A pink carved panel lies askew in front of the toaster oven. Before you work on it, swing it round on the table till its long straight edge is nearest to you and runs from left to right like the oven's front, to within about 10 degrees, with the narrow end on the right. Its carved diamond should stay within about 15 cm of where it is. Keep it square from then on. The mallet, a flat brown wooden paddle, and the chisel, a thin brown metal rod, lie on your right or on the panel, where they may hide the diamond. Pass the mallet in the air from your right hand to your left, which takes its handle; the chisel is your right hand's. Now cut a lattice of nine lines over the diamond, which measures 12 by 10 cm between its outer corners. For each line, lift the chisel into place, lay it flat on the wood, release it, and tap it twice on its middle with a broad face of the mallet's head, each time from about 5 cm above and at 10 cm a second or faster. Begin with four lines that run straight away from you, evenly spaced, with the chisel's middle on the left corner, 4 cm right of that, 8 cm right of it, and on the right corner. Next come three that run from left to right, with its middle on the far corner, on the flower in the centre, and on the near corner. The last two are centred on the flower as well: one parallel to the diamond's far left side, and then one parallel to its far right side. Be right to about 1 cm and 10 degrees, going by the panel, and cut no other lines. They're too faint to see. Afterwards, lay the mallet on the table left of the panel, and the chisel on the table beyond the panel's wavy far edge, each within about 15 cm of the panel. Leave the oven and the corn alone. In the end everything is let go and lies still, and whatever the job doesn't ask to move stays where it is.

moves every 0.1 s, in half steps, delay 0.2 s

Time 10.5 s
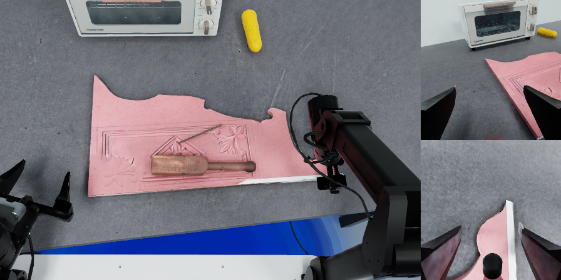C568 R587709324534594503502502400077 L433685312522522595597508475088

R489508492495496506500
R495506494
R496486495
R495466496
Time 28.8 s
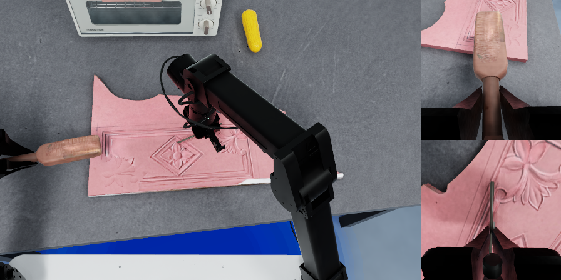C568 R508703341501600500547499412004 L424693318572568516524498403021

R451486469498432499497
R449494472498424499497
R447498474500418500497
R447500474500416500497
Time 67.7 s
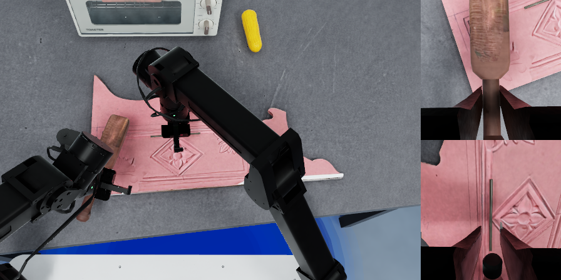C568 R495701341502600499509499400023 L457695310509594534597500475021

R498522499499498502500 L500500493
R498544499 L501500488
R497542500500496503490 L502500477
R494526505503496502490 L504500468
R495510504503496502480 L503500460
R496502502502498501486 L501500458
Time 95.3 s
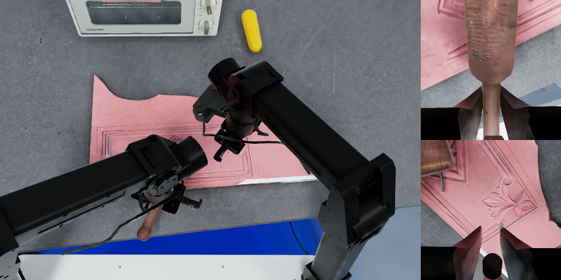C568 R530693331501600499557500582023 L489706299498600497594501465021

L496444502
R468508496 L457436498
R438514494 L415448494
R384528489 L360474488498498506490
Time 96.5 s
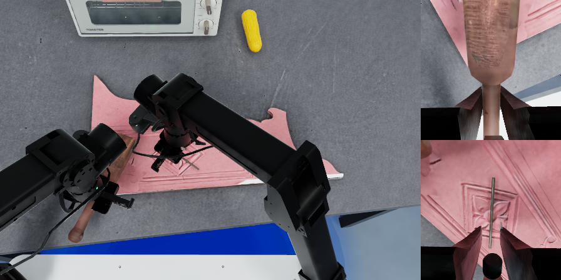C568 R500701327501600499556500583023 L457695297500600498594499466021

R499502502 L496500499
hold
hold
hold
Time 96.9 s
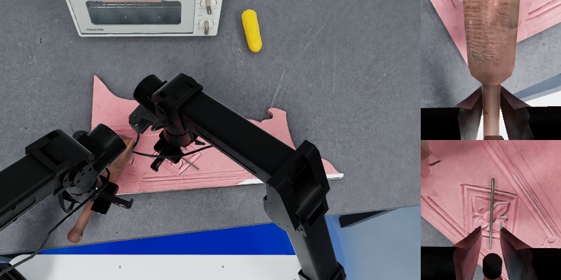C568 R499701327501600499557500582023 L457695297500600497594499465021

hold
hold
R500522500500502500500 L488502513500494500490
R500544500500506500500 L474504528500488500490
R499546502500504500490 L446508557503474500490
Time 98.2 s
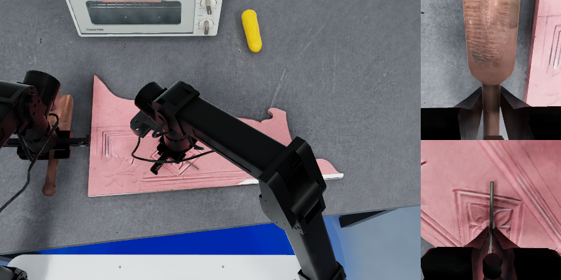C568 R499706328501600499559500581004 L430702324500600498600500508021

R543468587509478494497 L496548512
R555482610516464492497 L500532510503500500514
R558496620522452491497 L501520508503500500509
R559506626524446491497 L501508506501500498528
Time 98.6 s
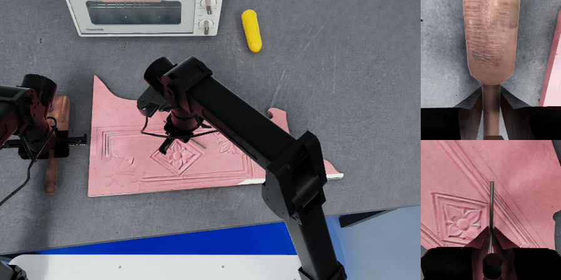C568 R506700344502600506551494586004 L429710325500600499600500508022

R554506632529444491497 L500508500498500499521
R553504634529442491497 L501486496497500500529
R550502634529442491497 L502464494497500500518
R543510619525448493497 L502426484498500499531
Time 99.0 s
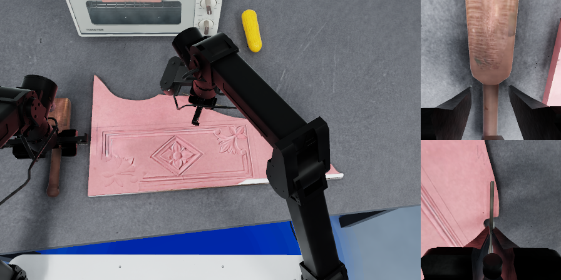C568 R518701368503597522522478595004 L428710326500600500600500508057

R537518605522454494497 L503400472498500499523
R520530567515466496497 L504410468497500500513
R503538537508478499497 L504436468
R490534513503488502514 L502472477494500501500
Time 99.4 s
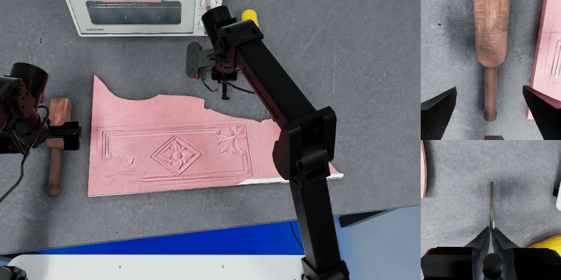C568 R527705388500593536496464593004 L429692323501600502600499508088

R491528506500492503505 L501490488
R493514502500496503510 L502500497
R494506501500496503505
R496482495499498502535
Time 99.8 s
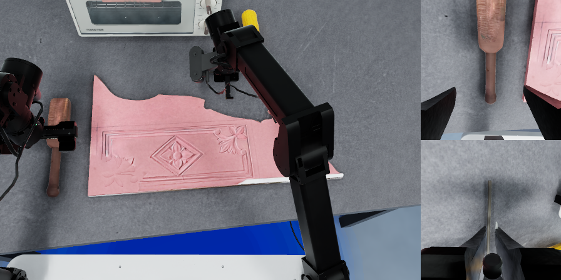C568 R527709389499593537493463593013 L429690321500600500600500508088

R499458492499498502531
R507424470500498503540
R513402450500498503540
R516410442500498503534
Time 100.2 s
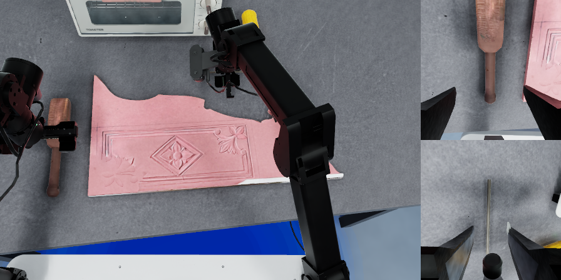C568 R527704387499593536492464593053 L429690321500600500600500508088

R516436442499498502516
R507474463497498500505
R498492483
R495500494
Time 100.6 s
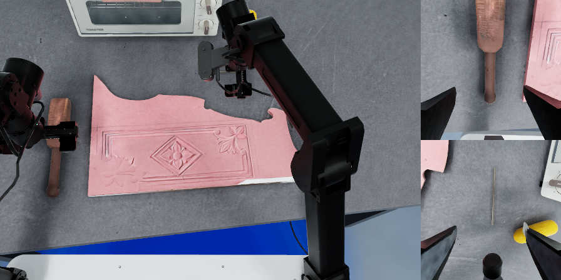C568 R531690378499593537492463593087 L429690321500600500600500508088

R495500496
R496496499
R496496499
R496496499
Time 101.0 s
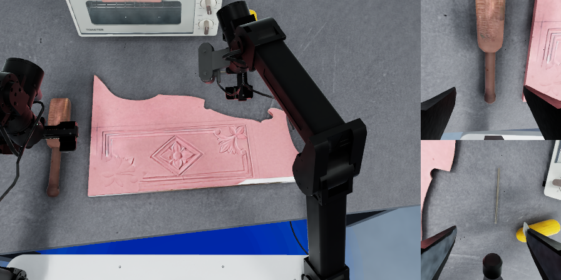C568 R531690378499593536492464593087 L429690321500600500600500508088

R496496499
R496498499
hold
hold
hold
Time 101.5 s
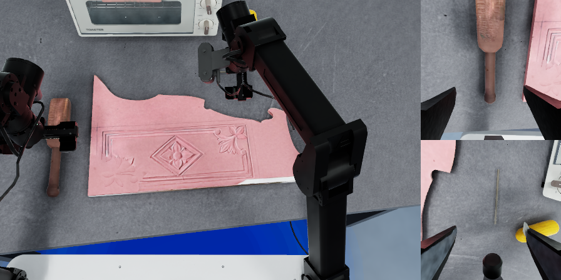C568 R530690378498593536492464593087 L429690321500600500600500508088

hold
hold
hold
hold
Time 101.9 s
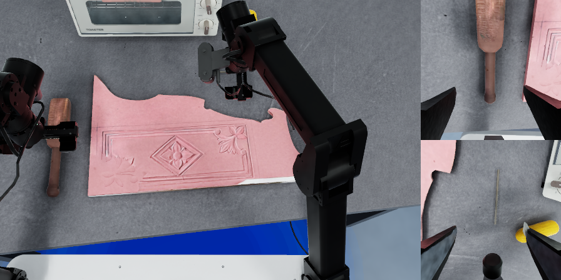C568 R530690378498593536492464593087 L429690321500600500600500508088

hold
hold
hold
hold
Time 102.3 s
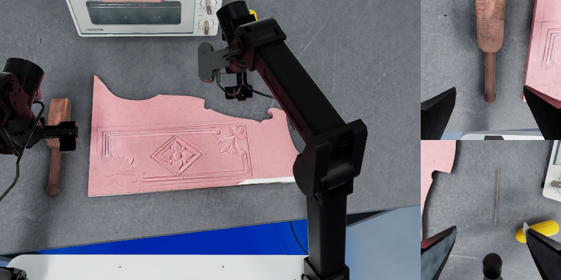C568 R530690378498593536492464593087 L429690321500600500600500508088

hold
hold
hold
hold
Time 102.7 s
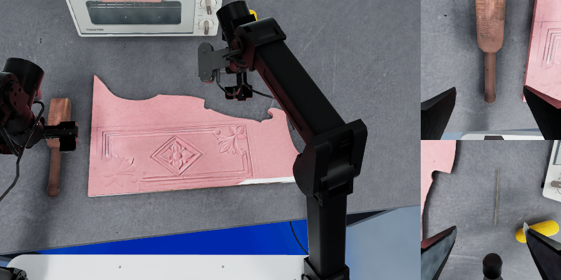C568 R530690378498593536492464593087 L429690321500600500600500508088

done
